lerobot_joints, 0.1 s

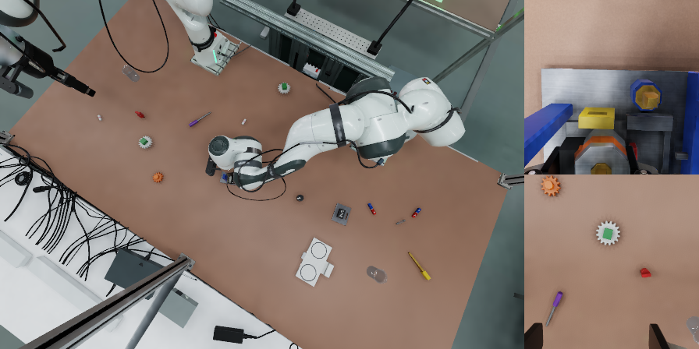R joints -1 4 1 -93 0 91 -2, 552 -520 399, -12 1 -99, 4 -100 -1, 89. L joints -35 51 -17 -77 20 125 10, 502 -12 38, 5 2 -100, -93 -36 -5, 56. Camera 594 201 971, -16 -10 -98, -51 86 -1
{"right_j1.pos": -0.7, "right_j2.pos": 3.6, "right_j3.pos": 1.5, "right_j4.pos": -92.8, "right_j5.pos": 0.2, "right_j6.pos": 90.9, "right_j7.pos": -1.8, "right_grip.pos": 100, "left_j1.pos": -35.0, "left_j2.pos": 51.4, "left_j3.pos": -17.0, "left_j4.pos": -77.1, "left_j5.pos": 20.3, "left_j6.pos": 125.4, "left_j7.pos": 10.4, "left_grip.pos": 63}

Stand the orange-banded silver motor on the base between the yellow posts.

{"right_j1.pos": -0.7, "right_j2.pos": 3.6, "right_j3.pos": 1.5, "right_j4.pos": -92.8, "right_j5.pos": 0.2, "right_j6.pos": 90.9, "right_j7.pos": -1.8, "right_grip.pos": 100, "left_j1.pos": -34.3, "left_j2.pos": 50.2, "left_j3.pos": -18.3, "left_j4.pos": -80.9, "left_j5.pos": 20.2, "left_j6.pos": 128.2, "left_j7.pos": 13.2, "left_grip.pos": 18}
